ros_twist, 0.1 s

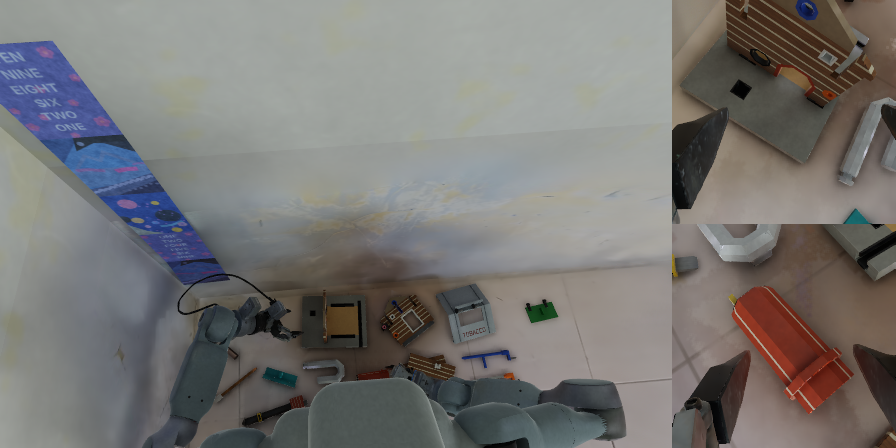R 182 -117 71, 29 57 -77, 85 -53 -7, 66. L 364 151 175, 12 -65 -75, -86 -44 25, 88. Camera 64 36 1572, 41 -3 -91, -8 -100 -1

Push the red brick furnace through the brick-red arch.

right_twist: {linear: {x: -0.002, y: -0.046, z: -0.033}, angular: {x: 0.05, y: -0.07, z: 0.62}}
right_gripper: {position: 0.066}
left_twist: {linear: {x: 0.000, y: 0.000, z: 0.000}, angular: {x: 0.00, y: 0.00, z: 0.00}}
left_gripper: {position: 0.088}
